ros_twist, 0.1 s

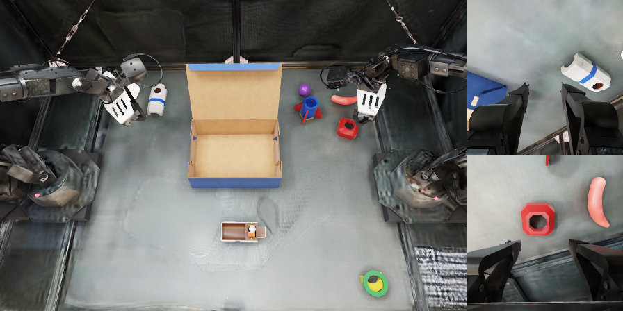R 196 -345 81, 0 -1 -100, 95 -32 0, 60. L 184 259 108, 24 -36 -90, 83 55 0, 35. Camera -295 -15 828, 43 2 -90, 1 -100 -2

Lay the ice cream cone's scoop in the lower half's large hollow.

right_twist: {linear: {x: 0.000, y: 0.000, z: 0.000}, angular: {x: 0.00, y: 0.00, z: 0.00}}
right_gripper: {position: 0.060}
left_twist: {linear: {x: 0.104, y: 0.091, z: -0.025}, angular: {x: 0.34, y: 0.27, z: 0.34}}
left_gripper: {position: 0.036}
